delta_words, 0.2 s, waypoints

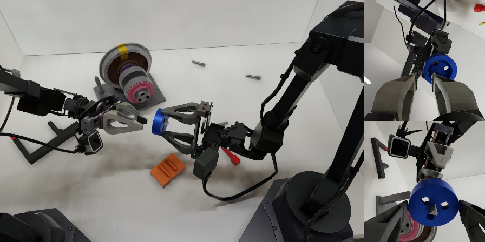R -40 493 329, -96 0 29, 8 -97 25, 61. L -98 479 320, 95 0 -30, 26 50 83, 21. Camera 715, -1 83 56, 100 1 0

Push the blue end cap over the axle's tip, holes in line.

R close 41 L left 11 away 6 tipaway 0 open 1
